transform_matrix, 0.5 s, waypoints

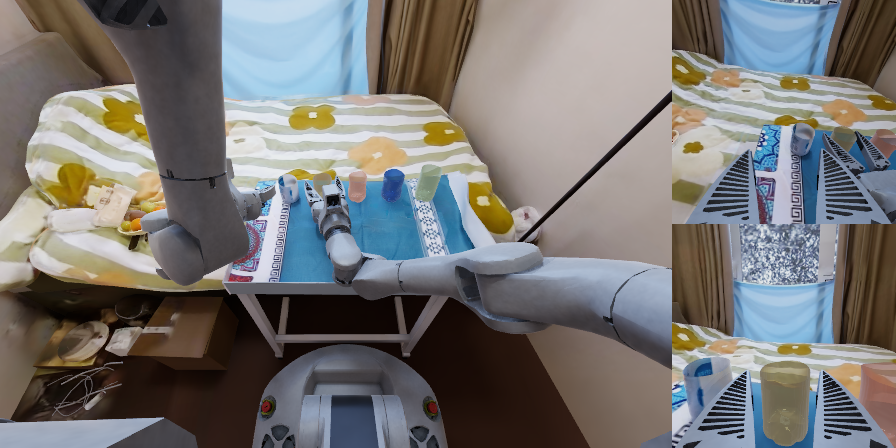R 697 81 63, 97 21 -12, 21 -98 0, 87. L 541 237 171, 84 1 -54, 7 -99 9, 86. Base. Head 0 51. Camera 47 25 631, 64 1 -76, 1 -100 -1
right matrix: 0.121 0.213 0.970 0.697 0.024 -0.977 0.211 0.081 0.992 -0.002 -0.123 0.063; gripper: 0.087
left matrix: 0.534 0.068 0.843 0.541 0.115 -0.993 0.007 0.237 0.837 0.093 -0.539 0.171; gripper: 0.086
base: 0.000 0.000 0.000
head: 0.000 0.887

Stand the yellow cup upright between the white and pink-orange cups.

right matrix: 0.122 0.211 0.970 0.665 0.027 -0.978 0.209 0.071 0.992 0.000 -0.125 0.100
left matrix: 0.535 0.068 0.842 0.541 0.115 -0.993 0.008 0.237 0.837 0.093 -0.539 0.171; gripper: 0.087
head: 0.000 0.885
